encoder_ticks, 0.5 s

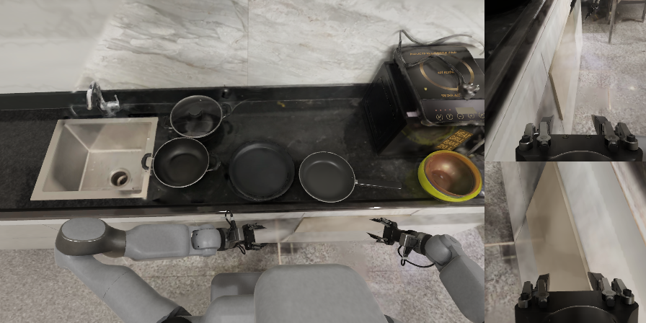R joints -144 14 78 93 13 20 -32, 349 -477 286, 47 38 -80, 88 -22 41, 54. L joints 151 38 -81 -127 -60 12 -4, 308 -33 349, 18 -72 -67, -98 -15 -10, 54. Camera 74 54 1447, 46 0 -89, -2 -100 -1
406,2204,2941,3105,2199,2280,1688,54,3764,2481,1129,600,1369,2181,2001,54

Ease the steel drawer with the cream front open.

406,2189,2926,3096,2190,2287,1710,53,3767,2510,1132,610,1358,2175,1986,54
